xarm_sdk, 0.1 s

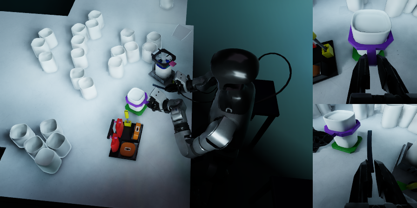R 283 -148 70, 89 19 -41, 21 -98 0, 9. L 334 -34 72, 85 -15 -51, -17 -99 2, 16. Camera 58 608 1090, 20 -53 -83, -94 -35 0
right.set_servo_cartesian([282.9, -147.9, 69.6, 180.0, -66.0, 12.2])
right.set_gripper_position(100)
left.set_servo_cartesian([333.8, -33.6, 72.2, 178.3, -59.5, -8.2])
left.set_gripper_position(168)

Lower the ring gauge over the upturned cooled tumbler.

right.set_servo_cartesian([282.8, -147.9, 69.5, 180.1, -65.9, 12.1])
right.set_gripper_position(0)
left.set_servo_cartesian([333.4, -32.7, 43.4, 178.9, -59.4, -8.7])
left.set_gripper_position(3)
